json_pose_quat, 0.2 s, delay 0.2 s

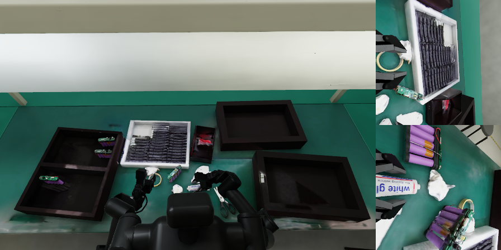R 339 -43 25, -8 66 -75, 99 13 1, 52. L 353 217 190, 79 -15 -59, -18 -98 1, 37. Camera -94 1 1337, 57 0 -82, -1 -100 0
{"right": {"position": [0.339, -0.043, 0.025], "rotation": [0.266, -0.616, -0.703, -0.237], "gripper": 0.052}, "left": {"position": [0.353, 0.217, 0.190], "rotation": [0.046, 0.890, -0.077, 0.448], "gripper": 0.037}}

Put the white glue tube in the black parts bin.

{"right": {"position": [0.340, -0.040, 0.022], "rotation": [0.266, -0.617, -0.701, -0.238]}, "left": {"gripper": 0.036}}
